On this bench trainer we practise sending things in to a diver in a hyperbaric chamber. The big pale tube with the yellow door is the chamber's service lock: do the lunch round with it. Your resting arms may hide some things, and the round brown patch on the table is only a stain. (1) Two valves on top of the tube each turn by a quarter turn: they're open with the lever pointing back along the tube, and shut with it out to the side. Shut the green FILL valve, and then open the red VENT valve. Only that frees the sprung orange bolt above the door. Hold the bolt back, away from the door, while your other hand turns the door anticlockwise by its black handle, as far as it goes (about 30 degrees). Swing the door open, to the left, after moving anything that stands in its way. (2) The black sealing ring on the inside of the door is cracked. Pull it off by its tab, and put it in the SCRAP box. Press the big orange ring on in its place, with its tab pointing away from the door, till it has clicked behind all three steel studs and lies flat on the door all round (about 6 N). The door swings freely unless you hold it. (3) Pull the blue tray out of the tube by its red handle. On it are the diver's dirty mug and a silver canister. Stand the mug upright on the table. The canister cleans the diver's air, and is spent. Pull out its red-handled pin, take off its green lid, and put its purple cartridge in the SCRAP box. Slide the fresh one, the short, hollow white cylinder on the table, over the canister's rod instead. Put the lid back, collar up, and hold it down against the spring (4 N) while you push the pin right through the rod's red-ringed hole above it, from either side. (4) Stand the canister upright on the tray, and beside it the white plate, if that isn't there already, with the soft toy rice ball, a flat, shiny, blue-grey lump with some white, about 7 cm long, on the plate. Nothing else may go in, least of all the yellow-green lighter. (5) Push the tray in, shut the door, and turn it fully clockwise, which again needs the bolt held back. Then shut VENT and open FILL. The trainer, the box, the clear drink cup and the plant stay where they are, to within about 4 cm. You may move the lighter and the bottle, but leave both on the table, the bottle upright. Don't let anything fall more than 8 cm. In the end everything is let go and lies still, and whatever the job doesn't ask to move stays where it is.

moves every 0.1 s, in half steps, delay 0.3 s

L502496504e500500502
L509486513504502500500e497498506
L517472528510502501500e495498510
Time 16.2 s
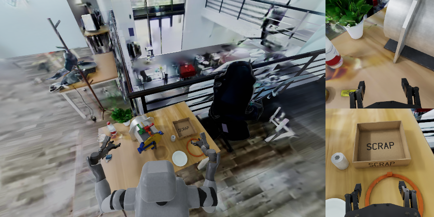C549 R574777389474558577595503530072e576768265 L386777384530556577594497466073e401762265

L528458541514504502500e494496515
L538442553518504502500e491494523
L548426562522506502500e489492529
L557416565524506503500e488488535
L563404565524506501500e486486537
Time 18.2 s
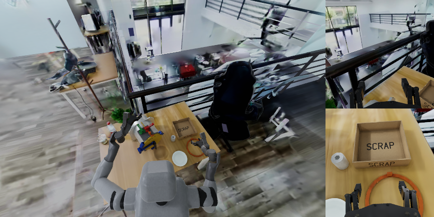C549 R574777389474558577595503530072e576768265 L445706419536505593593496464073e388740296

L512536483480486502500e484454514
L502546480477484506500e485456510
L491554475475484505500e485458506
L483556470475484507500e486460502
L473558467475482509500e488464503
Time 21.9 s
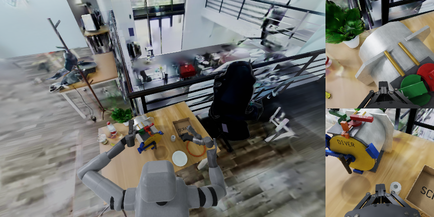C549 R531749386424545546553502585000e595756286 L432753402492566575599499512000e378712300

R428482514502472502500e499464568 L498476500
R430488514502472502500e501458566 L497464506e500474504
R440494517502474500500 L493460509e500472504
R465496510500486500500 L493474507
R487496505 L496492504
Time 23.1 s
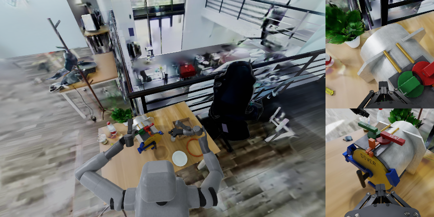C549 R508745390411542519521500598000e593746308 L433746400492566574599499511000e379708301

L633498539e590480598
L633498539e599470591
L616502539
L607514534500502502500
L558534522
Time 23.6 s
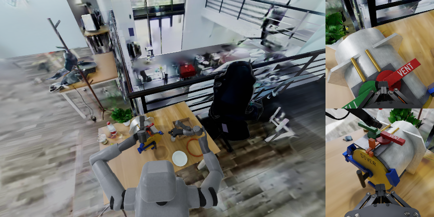C549 R508745390412543519521500598000e593746308 L458747408492567574599499511000e394708319

L515548514e517490510
L481538528e500478500
L466508549
L450496553
L445498546
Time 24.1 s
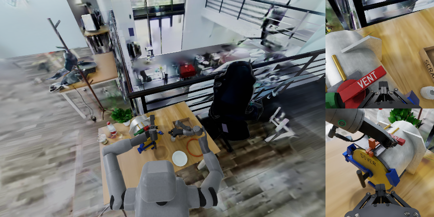C549 R508745390412543519521500598000e593746308 L475753415493567574600499510000e408706330

L436498535
L431498525
L429502508
L436502499e462486476
L462502496e477488485
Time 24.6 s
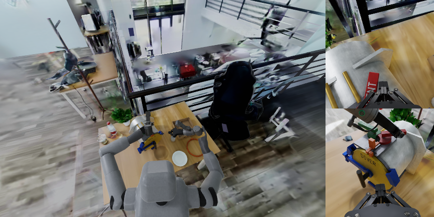C549 R508745390412543519521500598000e593746308 L463753425493567574600499509000e405703328

L484500498
L498488500
L502472502
L503462506
L509458507
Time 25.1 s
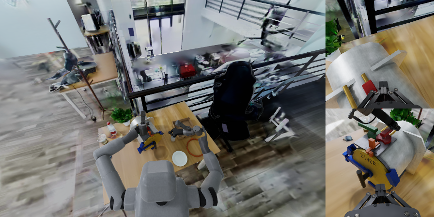C549 R508745390412543519521500598000e593746308 L454753425493567574599500510000e399701325

L508474505
L506488503
hold
hold
L513490509511510495514
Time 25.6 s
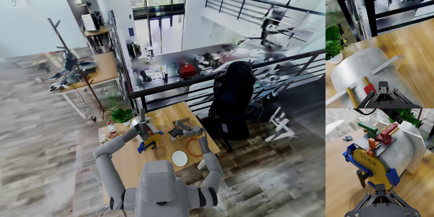C549 R508745390412543519521500598000e593746308 L455746426492567574599500511000e400699325

L526480521523520492509
L518472500528520497515
Re524478503 L515466475528516501509
Re528474501 L513466457522512500514
R506504501 L512466447518510502509
L512466443516510500512
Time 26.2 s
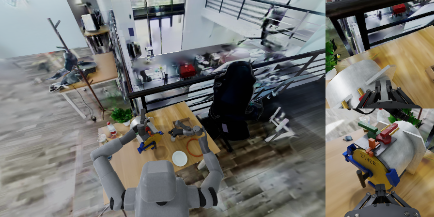C549 R507744390411542519521501598000e593746308 L458740428503553585600497499014e395700321

L517464441516512498508
Re516484502 L521468438515512494511
Re518480502 L527472435515514490507
R482508500 L531482435513514487509
R458512497500498500500 L533494435511514487506
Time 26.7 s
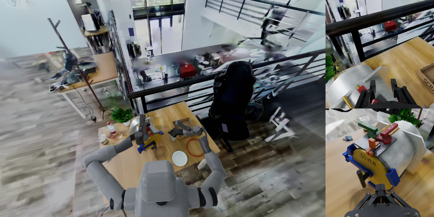C549 R508744390411542519521501598000e596743308 L462730415512538592599497489033e386700313

R442514494500494500500 L537510436511512487500
R440514495 L539526436509510487500
R438514497 L537548436505506489500
R436514495500496500500 L535562437503502492500
R436514495 L536592432498496498500
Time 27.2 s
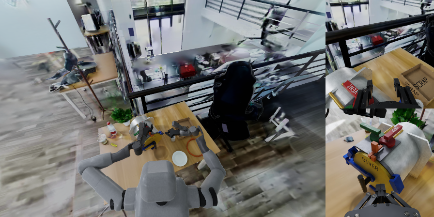C549 R499747390411543518520500598000e595742310 L470726399525523594597489477043e381704306

R438514497 L538614428498490500500
R438516495498496500500 L534632429493486505500e559594545
R438514495 L528642433489482511500e560670486
R444514498 L517642439489476513500
R446512496500498500500 L504650442486468515500e592752323
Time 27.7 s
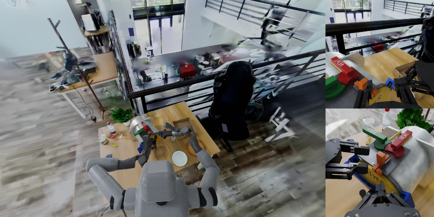C549 R484750389411543516518500598000e586745315 L478744384521517596597487482043e387717308

R468508496 L494640449484468514500e593690335
R488502499 L487634452483470512500e586630359
L494584467485484504500
L499526490496496502500
hold
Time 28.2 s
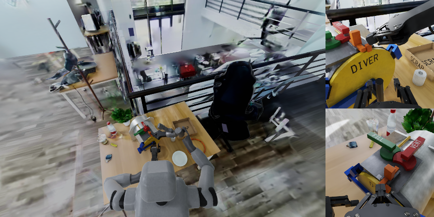C549 R472753388411543514516500599000e579747318 L481772373500522598600499501043e403758291

hold
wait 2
R489502509 L497506524
R480502516 L495512548
R474500517 L489510559e515510496
R478500516 L492510551e520514486
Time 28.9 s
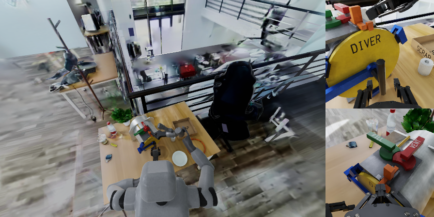C549 R472753389411543515516500599000e578747318 L481779371495526596600500505043e408764283

R483500512 L492514535
R482500514 L494506519498498498460
R480500514 L497500508500500498460
R483500512500498502500 L500496502500500500470e515514471
R491500507 L498498500500500500481e515514471
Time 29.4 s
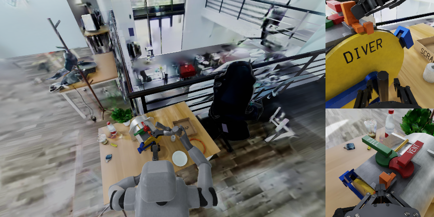C549 R467754392411543514516500599000e573746321 L479782382495526596600500505037e411765283

R496500502 L498498500500498498481
L498498502500500500481
hold
L496496500509500489490
L494496497517500478490
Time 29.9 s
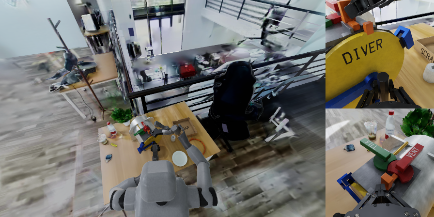C549 R464754394410543513515501599000e571745323 L480782382495526596600500505019e413767279

L492496497519500474490
L492496495519500474490e496504465
L492498495519500474490e502506468
L492498497519498474490
L492498497521498474490
L492500497521498472490
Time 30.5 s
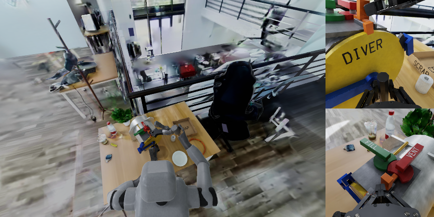C549 R464754394410543513515501599000e571745323 L479782381500513599598479503019e411767274

L492500497519500474490
L492500497519500476490
L494500499509500487490
L496502500
L496502502
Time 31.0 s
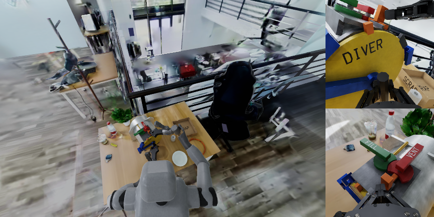C549 R464754394410543513515501599000e571745323 L477781380500494600590456497019e412768270

L496502502
L496500500
L496500500
L496502502
L496502502
L496500502
L496500502
L496500502
L496502502
L496502502
L496500502
L496500502
R507500491 L502502486500512500490
R515498477 L507502469498524502490
R540486484 L512502447496536504490
R559474498 L511502433496544502490
R565468517 L501502414488544499490
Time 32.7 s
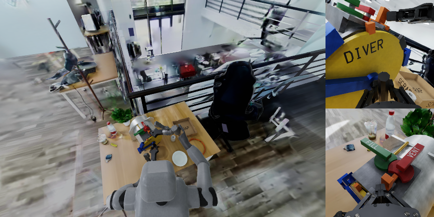C549 R465754393411543514515500599000e572745322 L478781378507492599588453490020e408766269

R556468522 L491504400480542498490
R532478516 L475504401478542502490
R511492507 L462504403477542504490
R505508476500500502514 L447504412477542508490
R507518453500498504507 L437504417479542510490
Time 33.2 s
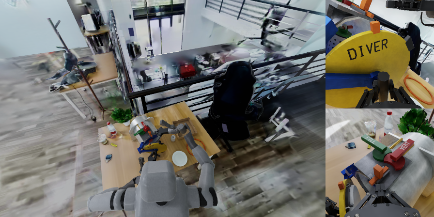C549 R477748394411543514515500599000e580743320 L479782358544501590577449463020e386747265

R509530439499496506507 L423504429482540514490
R509530437499496506500 L416504438484540518490
R509530435499496506507 L409504454486542521490
R509528437499496506506 L401504463488542521490
R509530437499496506508 L396504480489542523490
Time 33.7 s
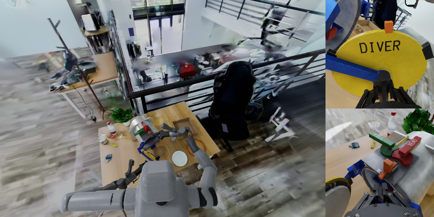C549 R479751385409540513514500599008e584747314 L465783336574520564563444445019e370711264

R509530437499496506506 L394502492493542523490
R511530435499498506509e517526437 L407502508498540520490
R511530435499498506506e517524435 L420502515498536516490
R509530433499496506509 L458500512499520508490
R509530433499496506506 L485500506
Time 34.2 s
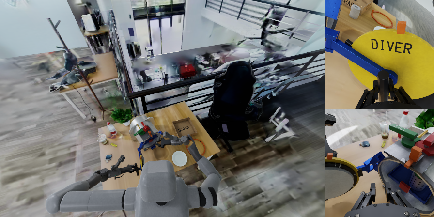C549 R481758370407535510510500599019e590753301 L441783329587540529548449429020e369692264

R509530433499496506507
R509532435497496506505
R509530437497496506500
R509528437499496506500
R509528435
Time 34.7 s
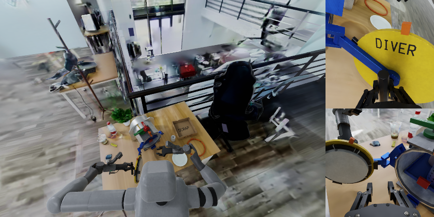C549 R483765353405530507507500600031e595756287 L433784330588545518541451423020e369694264

R511530435500498504500
R509530433499496506500e513496441
R509532435497496506500e508494443
R509528437497496506500
R509526441500496504500
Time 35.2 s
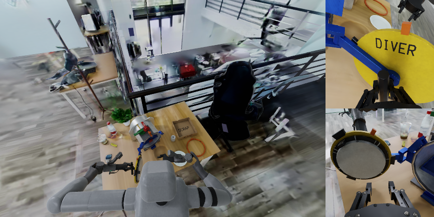C549 R485771338403525504504500600033e600755274 L433784330588545518541450423020e369694264

R506516464
R504506486
hold
hold
hold
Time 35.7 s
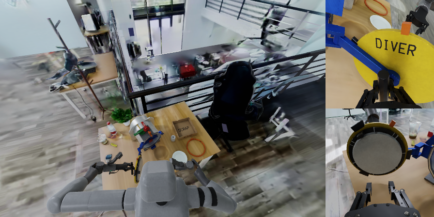C549 R486777326402521501501500600033e602753264 L433784330588545518541450423020e369694264

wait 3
R481494492481504504500
R463488486465506508500
R450484478456506511500
R448484478453506511500
R446482478450506513500
R444482478450506513500
R444482478451506511500
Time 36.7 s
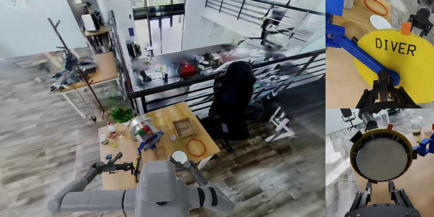C549 R479775323401516501505526596033e597756262 L433784330588545518541450423020e369694264

R446482478451506511500
R446480478450508513500
R446482478450508513500
R446482476451506511500
R446482478451506511500e418512445
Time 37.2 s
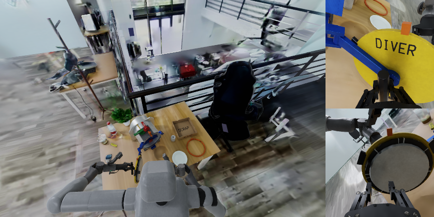C549 R466770318400507502506567574033e585763257 L433784330588545518541450423020e369694264

R445486488469504509500e426510464
R446492498487502505500
R456500499
R468498498
R484500500500500500466
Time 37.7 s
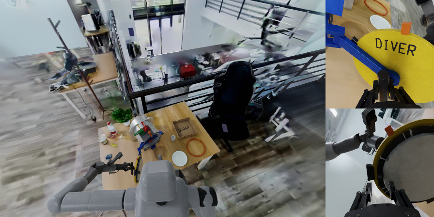C549 R453767315400500506503589545033e569767247 L433784330588545518541450423020e369694264

R492498501500500500466
R496500500500500500480
R498498498500500500492
R498500498500500500492
R498500498500500500492
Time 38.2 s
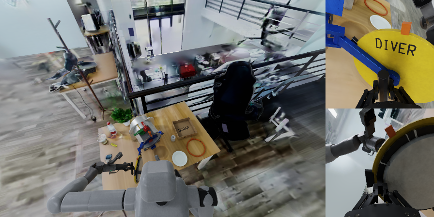C549 R448767315400500506503590544009e564768247 L433784330588545518541450423020e369695264

R506500499
R514498498
R528500497
R537500496e536492498
R545500495e543490497
R549500495
R530500497
R508500499
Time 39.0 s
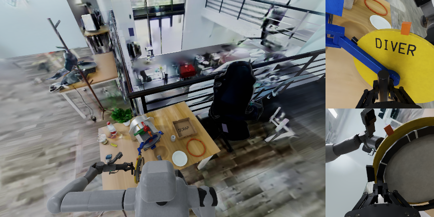C549 R454767314400500506503590544009e569766246 L433784330588545518541450423020e369695264

hold
hold
R520500518507500495492
R540504535511500489492
R553504550516502484491
R555504552516502482491
